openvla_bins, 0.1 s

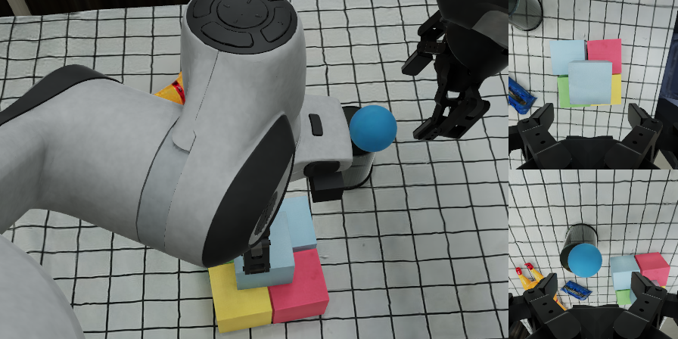R 193 -81 742, -35 44 83, 4 89 -46, 85. L -6 56 676, 0 46 89, 13 88 -46, 85. Camera 839, 0 -46 -89

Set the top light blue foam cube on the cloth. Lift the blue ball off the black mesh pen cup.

127 127 129 128 128 128 255 130 128 130 128 128 128 255
